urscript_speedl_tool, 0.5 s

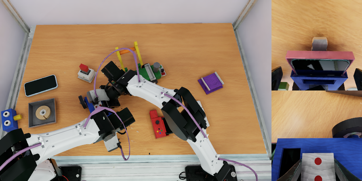R -157 808 276, -67 67 -30, -42 -1 91, 36. L -120 811 198, -15 92 35, -91 0 -41, 92. Camera 863, 1 92 40, 100 -1 0

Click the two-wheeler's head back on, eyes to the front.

speedl(in_tool([0.000, 0.000, 0.000, 0.00, 0.00, 0.00]), a=5) # right
rq_move(167) # right
speedl(in_tool([-0.008, 0.084, -0.062, -0.08, 0.03, -0.25]), a=5) # left
rq_move(51) # left
